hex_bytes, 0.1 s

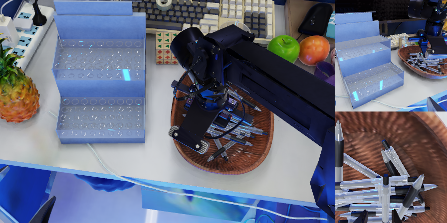R 115 644 414, 13 97 18, -85 2 52, 22. L -195 539 211, 52 2 85, 85 1 -52, 88. Camera 724, 3 83 55, 100 -4 0

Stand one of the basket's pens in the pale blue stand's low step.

7F980584C7FB7F77FCC29800800800800800800000
